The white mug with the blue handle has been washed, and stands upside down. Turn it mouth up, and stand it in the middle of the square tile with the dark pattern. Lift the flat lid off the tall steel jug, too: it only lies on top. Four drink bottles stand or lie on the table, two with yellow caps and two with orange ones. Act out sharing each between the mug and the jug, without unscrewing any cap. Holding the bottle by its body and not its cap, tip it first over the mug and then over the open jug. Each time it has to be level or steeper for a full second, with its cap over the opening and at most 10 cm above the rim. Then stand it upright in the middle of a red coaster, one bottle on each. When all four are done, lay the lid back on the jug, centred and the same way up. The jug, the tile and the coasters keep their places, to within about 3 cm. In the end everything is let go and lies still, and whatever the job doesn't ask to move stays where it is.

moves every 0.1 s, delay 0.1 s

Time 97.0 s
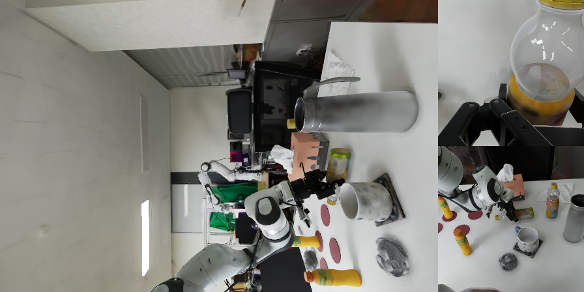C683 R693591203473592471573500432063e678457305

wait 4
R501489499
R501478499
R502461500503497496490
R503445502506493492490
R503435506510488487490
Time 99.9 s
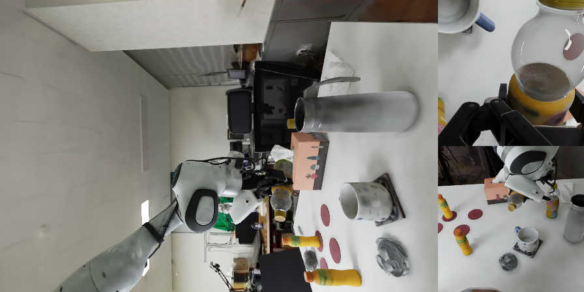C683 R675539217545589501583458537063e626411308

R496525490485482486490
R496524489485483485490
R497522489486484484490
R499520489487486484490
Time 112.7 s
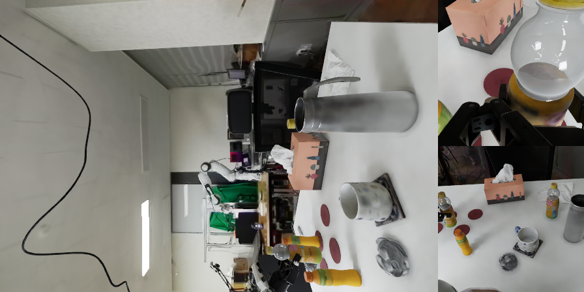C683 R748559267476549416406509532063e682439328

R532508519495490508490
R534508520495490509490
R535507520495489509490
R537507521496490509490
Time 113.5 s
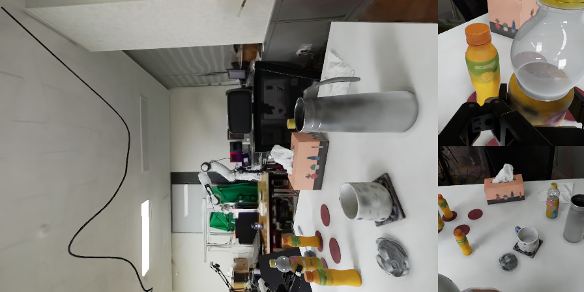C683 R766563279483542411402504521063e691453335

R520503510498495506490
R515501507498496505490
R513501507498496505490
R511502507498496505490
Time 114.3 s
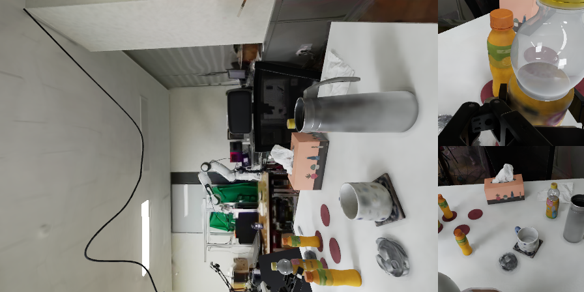C683 R774566283484541410402504519063e694461339

R506504507499497505490
R504502506499497506490
R503500505499497506490
R502499505499496505490
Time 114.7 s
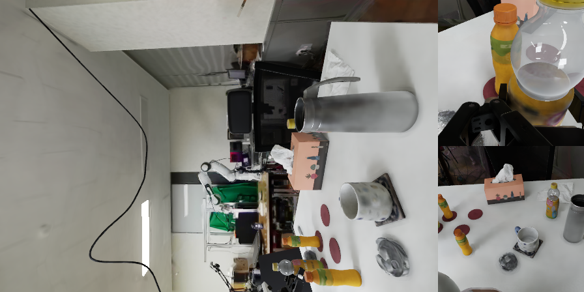C683 R775568283484541410402504519063e695463339

R502499506499496505490
R502498506499496505490
R501498505499497504490
R500498502499498503490
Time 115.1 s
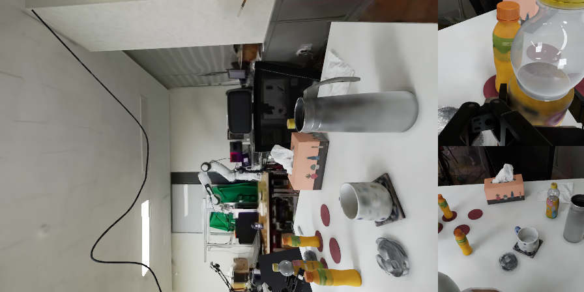C683 R775568284484540410402501518063e695464340

hold
R499499498
R499500498
hold
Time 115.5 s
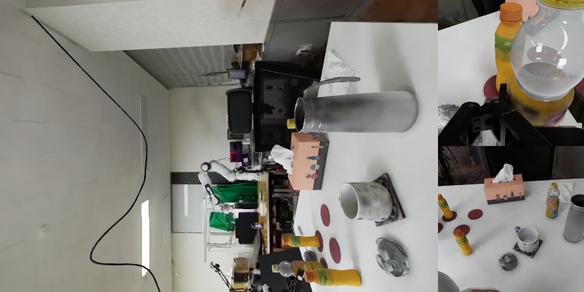C683 R776567284485539409401499516063e695464341

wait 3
R500504501
R501507500
R502509500
R503510500
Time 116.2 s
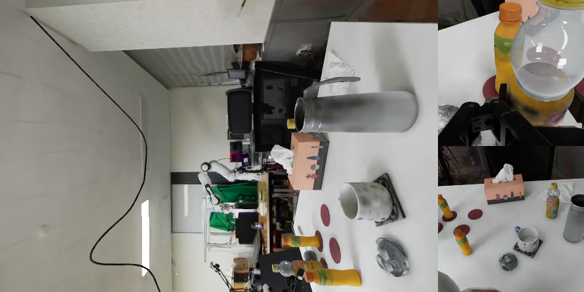C683 R775568284485539409401499516063e695464341

R504509499
R505508499
R506506499500500499521
R505506499501500499521
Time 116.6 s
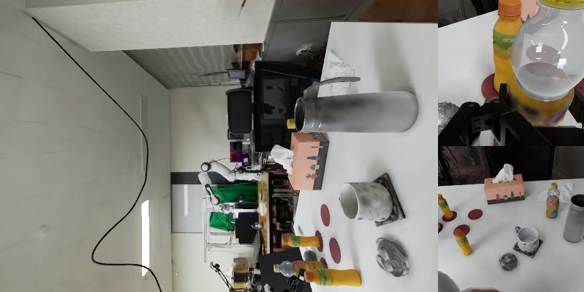C683 R775569284484539409401498516063e695465341

R505506499501500499521
R504506499501500499514
R504506500
R503506500
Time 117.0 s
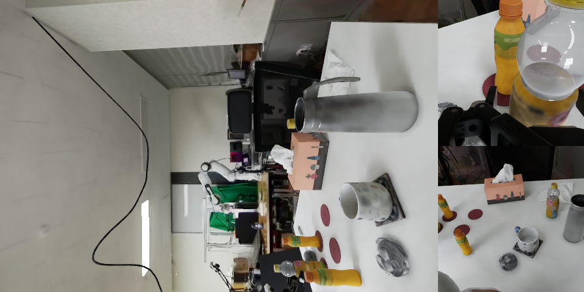C683 R776569284484539409401499516084e695466341

R503505500
R502503500
hold
hold
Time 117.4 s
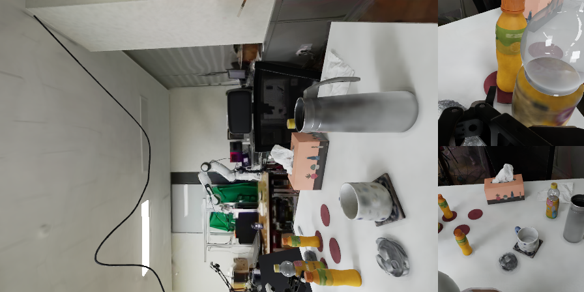C683 R776571284485539409401499516084e696467341

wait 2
R500494510
R501490520
R499478534
R495467544501501499500
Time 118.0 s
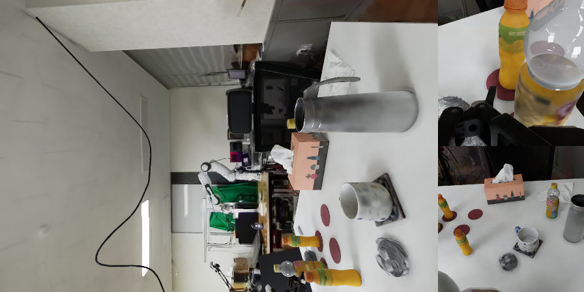C683 R777571285486540409401500515084e696467342

R482452546502502497500
R469442544503502496500
R449439532503504495500
R451452517502504496500
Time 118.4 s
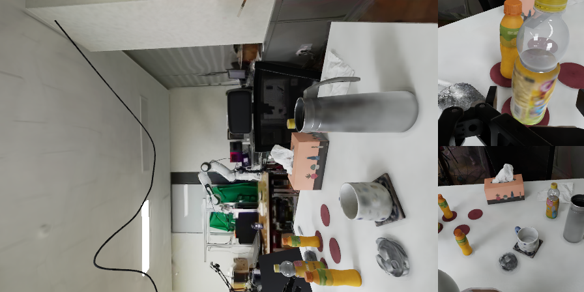C683 R778561300487543411401501515084e694459346

R440454510502505496500
R437467502503506496500
R433475499503507496500
R433479497504507495500
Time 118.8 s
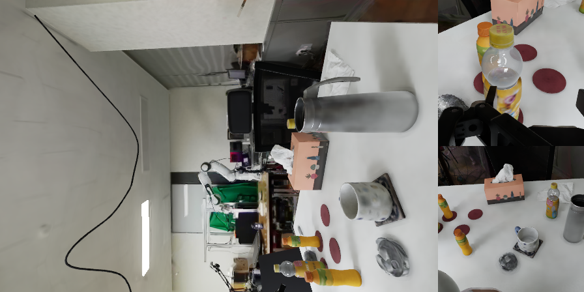C683 R768551304484545412402503519084e689443346

R434487495505508495500
R435493494505509495500
R436497493505510495500
R438503492505511495500
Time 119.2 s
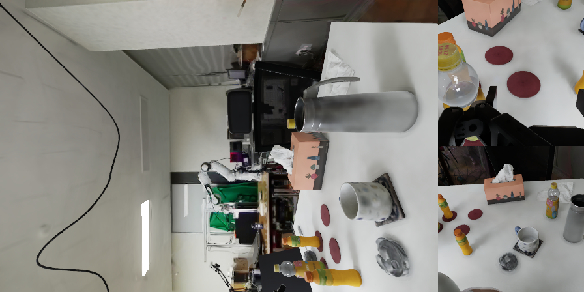C683 R750548302477549416404504528084e682432343

R440507491506512495500
R443509491506512496500
R445511490506513496500
R446512489506514496500
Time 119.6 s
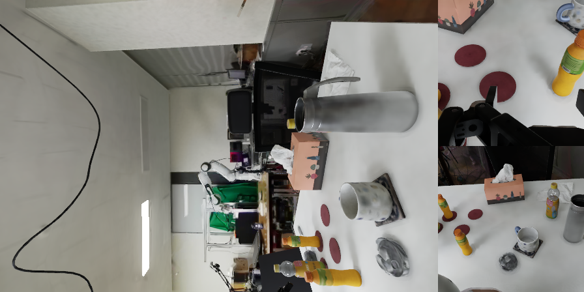C683 R737552298470554421408504538084e678428340

R449511490506515496500
R454509490506514497500
R460506491505513497500
R466503493504511497500
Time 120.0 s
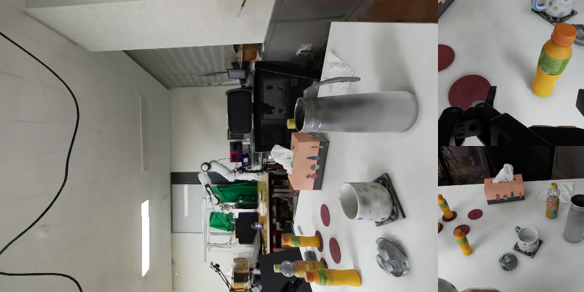C683 R724559294459560431415501552084e676427334

R471500496503509497500
R476497499502507497500
R478496500501506498500
R480495500500505498500
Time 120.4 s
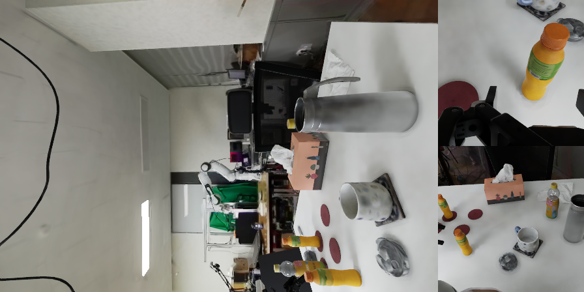C683 R718562291454563437419499558084e675427331

R480495500500504498500
R481496500500504497500
R480496500500504497500
R481495500500504498500
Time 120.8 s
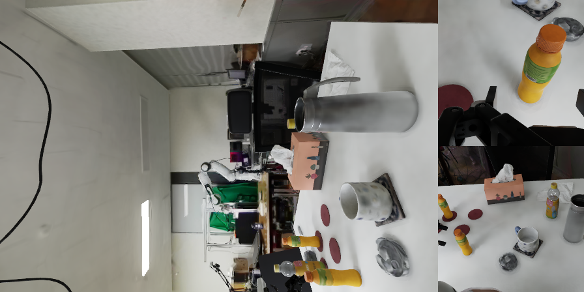C683 R716563290452563439421498561084e674427330

R483494501500503498500
R486492502500503498500
R487492503500502498500
R488491504499502498500
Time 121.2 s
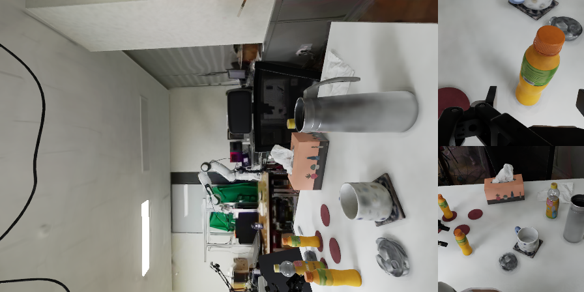C683 R714564290451564441422498562084e674426329

R488491504
R488491504
R489492503
R492494503
R496496502
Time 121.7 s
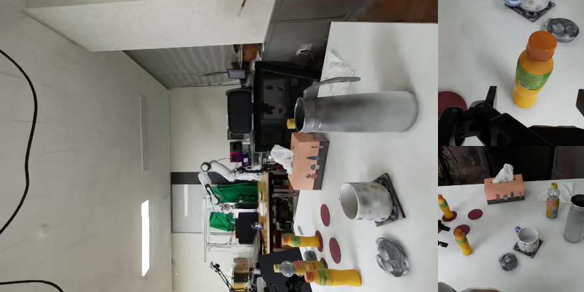C683 R712562290451564441422499563084e672425330

R499499502
R501501501
R502503501
R502503500
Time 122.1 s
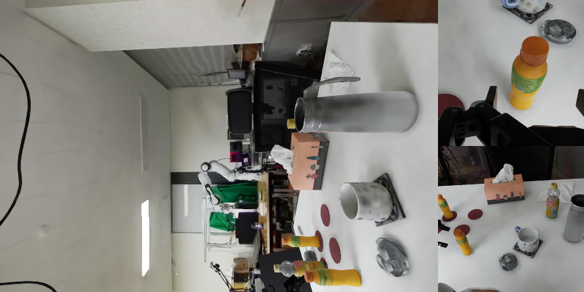C683 R711561291451564441423500563084e671423330

R502503500
R502503500
R502503500
R502503500
R502503500
R502503499
R502503499
R502503499
R502502499
R501502499
hold
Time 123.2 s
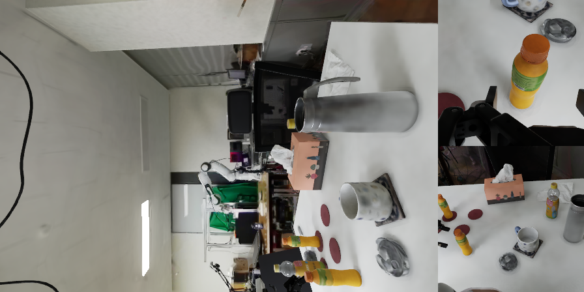C683 R711562291451564441423500563084e671424330

hold
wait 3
R493507491
R488515484
R485520479
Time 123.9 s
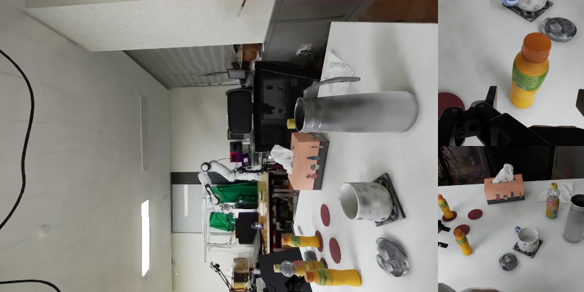C683 R710563290451564441423499564084e672424329

R485522478
R487520481
R489516485
R492511488499497499500
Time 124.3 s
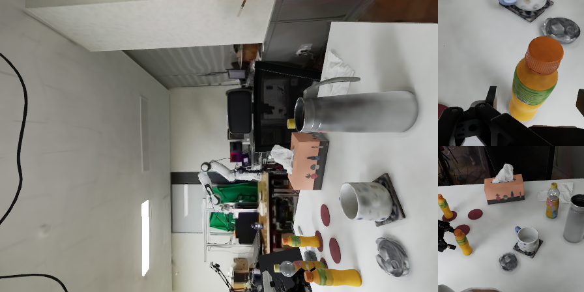C683 R706569285449564443424498565084e673427326

R494508490499497498500
R494506490498497498500
R494506491498497499500
R493506491499497499500
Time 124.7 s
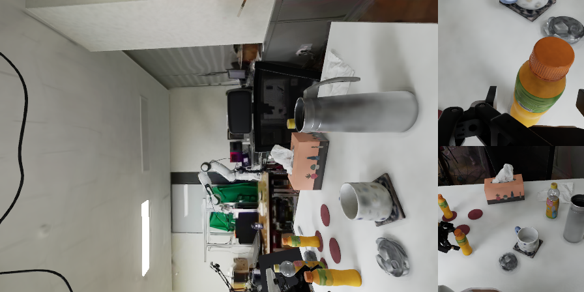C683 R704571282449564443424499565084e673428324

R493507492499497499500
R495506493499497499500
R496504494499497499500
R497502496499497499500
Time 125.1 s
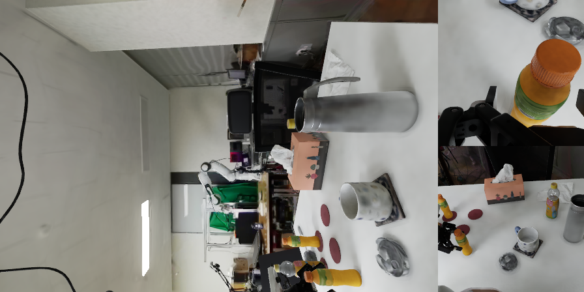C683 R703573281449564442424499565084e673429324

R498501497499497499500
R498500497499497499500
R498500497499497499500
R498500497
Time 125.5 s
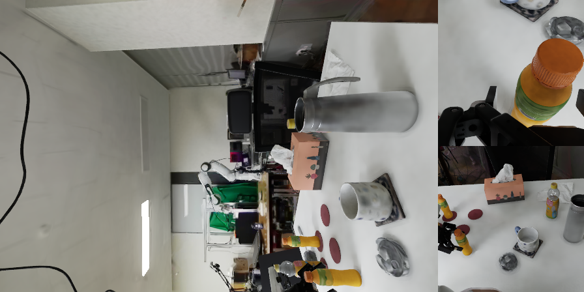C683 R703573280450564442424499565084e674429323

R498499498
R499498499
R500497500
R501496500
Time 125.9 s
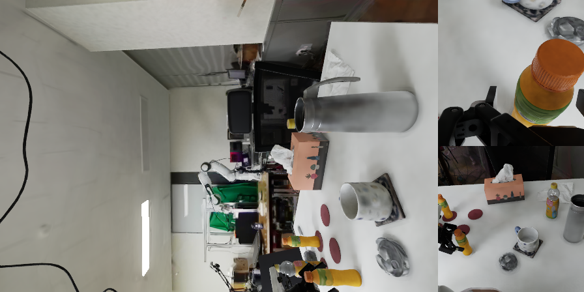C683 R702574280451564441423500564084e673429323

R501496500
R501496500
R501496500
R500496500
R500497500
R499498501
hold
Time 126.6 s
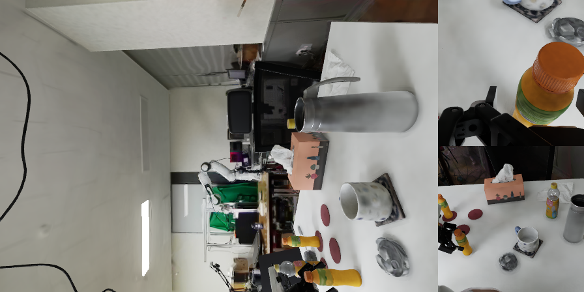C683 R703573280451564441423500564084e673429323

hold
hold
hold
hold
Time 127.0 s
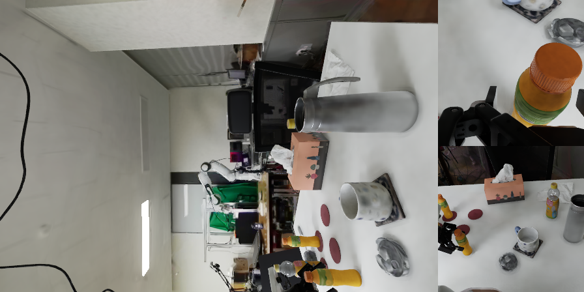C683 R702573280451564441423500563084e673429324

hold
R500500500500500500460
R500500500500500500460
R500500500500500500460
R500500500500500500460
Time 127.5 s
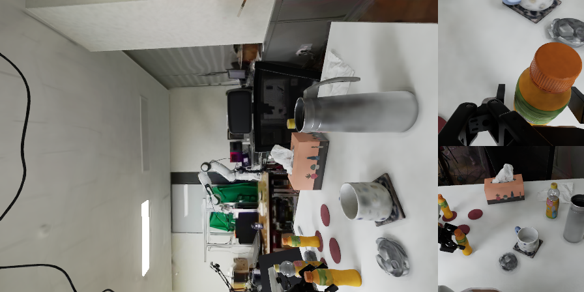C683 R702573280451564440423500563060e673429324

R500500500500500500460
R500500500500500500460
R500500500500500500460
R500500500500500500460
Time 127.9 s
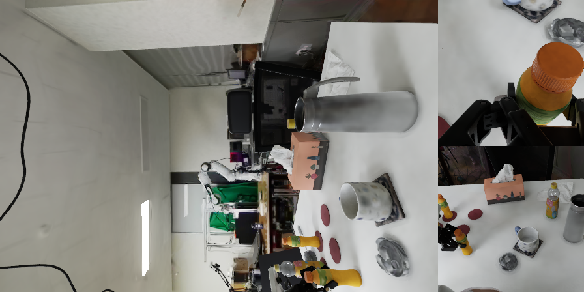C683 R702573280451564440423500563047e673428324

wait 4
R499490499501500500490
R499479498502501499490
R495467496508502496490
R491458495514503493490
R484457492520503490490
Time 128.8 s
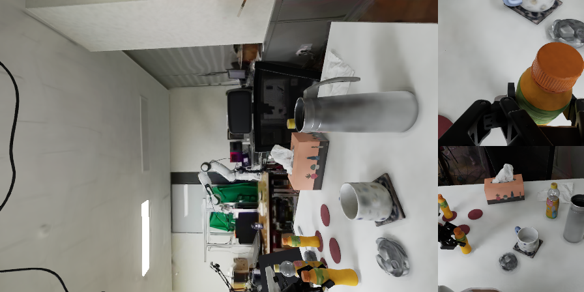C683 R703571280452565441423501563047e672427324

R480459489523503489490
R476465488524503488490
R475471487524503488490
R475477486524503488490
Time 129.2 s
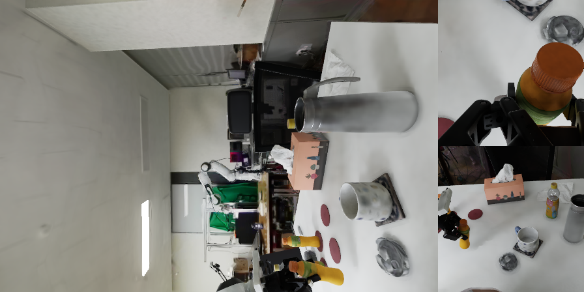C683 R699560275460583460425496566047e655413324

R477481485523502488490
R478485483523502487490
R479487482523502487490
R480489480523502486490
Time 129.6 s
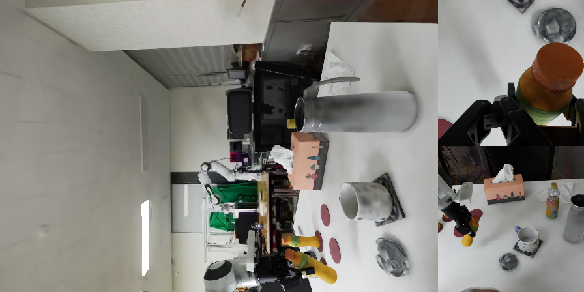C683 R690556270471594484427489567047e643408324

R482490479522501486490
R483491478522501485490
R485492478522501485490
R487493477523501485490
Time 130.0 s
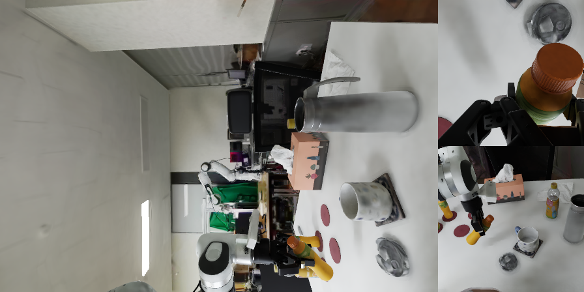C683 R682554264485599506427485567047e635407321

R489495477524501486490
R492498477525501485490
R495503476526502484490
R498506476527502482490
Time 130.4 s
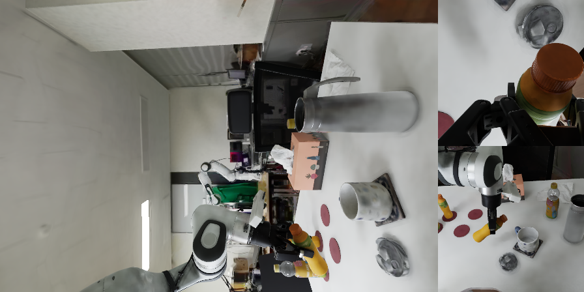C683 R673552258497597526427480565047e630408315

R499507476527502481490
R500508477527502480490
R500507477527503480490
R501507478527503479490
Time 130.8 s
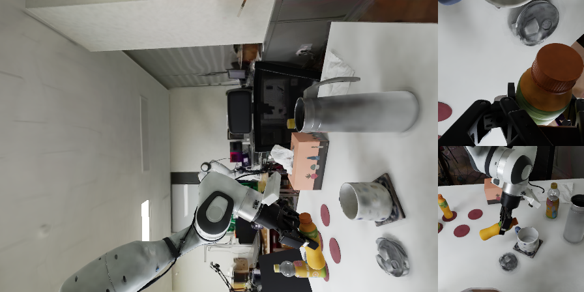C683 R666553253510587547426475562047e624415303

R502506478526503479490
R506504481519502483490
R506503482517503484490
R507501485515502485490
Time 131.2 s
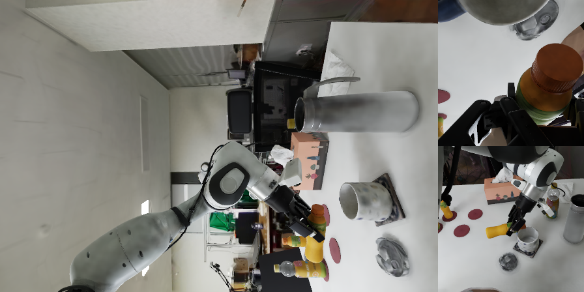C683 R663556250521575563424472559047e619425292

R506498487515502485490
R507497488511502487490
R506498488510502488490
R506498489509502488490
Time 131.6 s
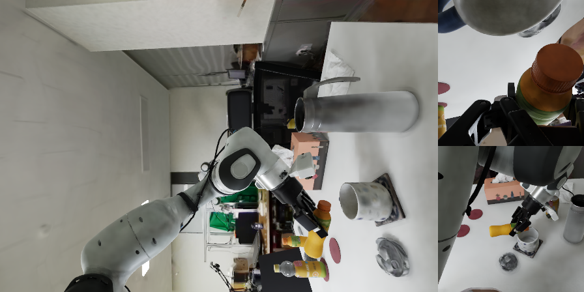C683 R661557247527566570423471557047e616434285

R505498490509502488490
R505498491508502489490
R506496492508502489490
R508494493508502489490
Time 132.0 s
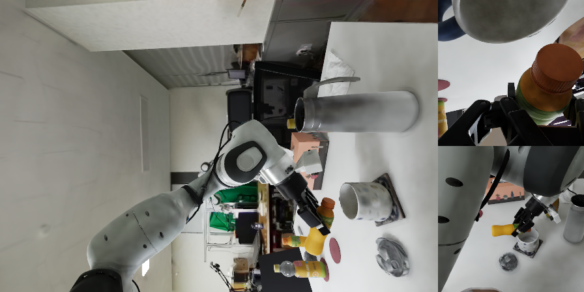C683 R660558246530562573423471556047e614438283

R509492494507501489490
R510492494507501489490
R510492494506501490490
R510493495505502490490
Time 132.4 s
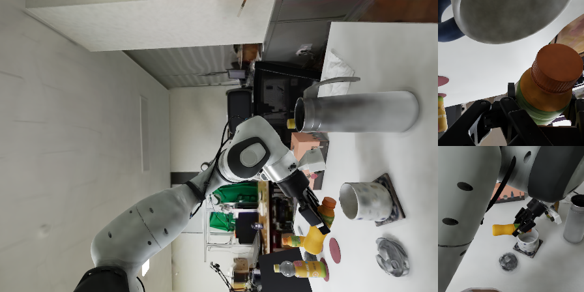C683 R659558246531558575422470555047e613440281

R509494495504502491490
R509494496504502491490
R509494496504502491490
R507495495503501492490
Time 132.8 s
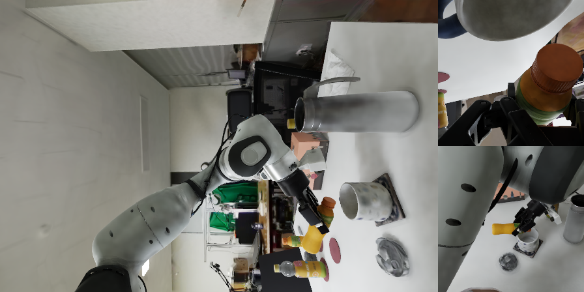C683 R660557246533556576422472555047e613442281

R505497495502501495490
R504498497501501497490
R503499499
R502499501
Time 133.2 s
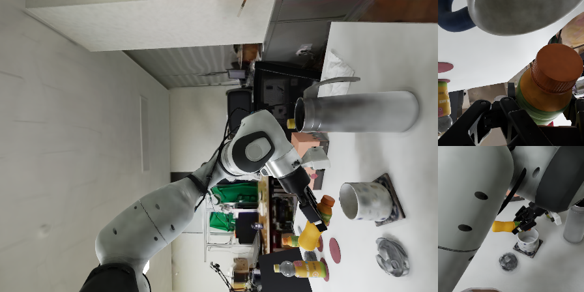C683 R661557244537553576421475556047e611444279

R500499502
R500499502
R499499501
R498499501
R498499501
R498499501
R498499501
R498499501
R499499501
R499499501
R499499501
R499499501
R499499501
R499499502
R499500502
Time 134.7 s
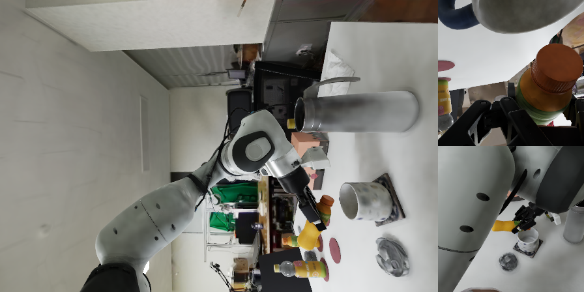C683 R662556244538552576421476556047e611444279

R499500502
hold
hold
hold
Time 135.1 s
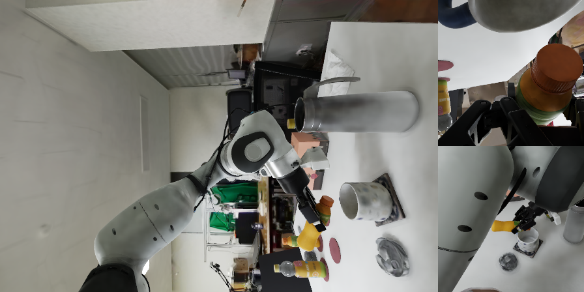C683 R662556244538552577421475556047e611444280

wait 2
R499499497496500503490
R498496495492500505490
R497494491486501510490
R495492491481502514490
R492489490478502517490
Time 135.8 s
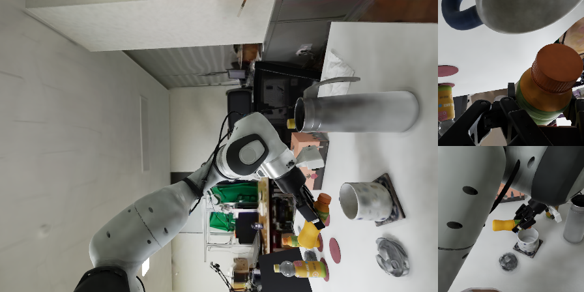C683 R662556242536559572423476559047e613439282

R490487490476502518490
R487483488476503518490
R484480485477505518490
R480472477478507518490
